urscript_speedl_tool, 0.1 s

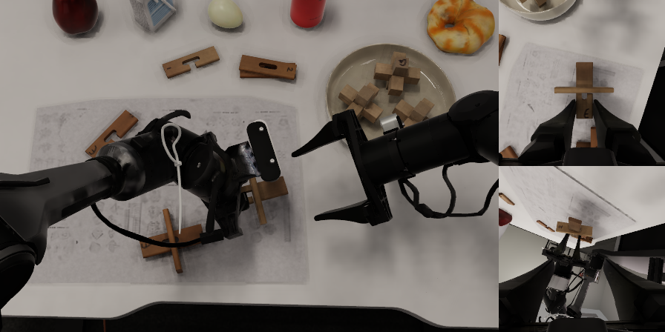R 94 722 262, -82 56 -12, 34 30 -89, 80. L -8 797 270, 29 95 9, 27 1 -96, 27. Camera 859, 1 93 37, 100 -1 0

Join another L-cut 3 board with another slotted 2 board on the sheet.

speedl(in_tool([0.010, -0.023, -0.039, 0.06, 0.13, -0.72]), a=5) # right
rq_move(84) # right
speedl(in_tool([-0.021, -0.003, 0.064, 0.00, 0.00, 0.00]), a=5) # left
rq_move(216) # left
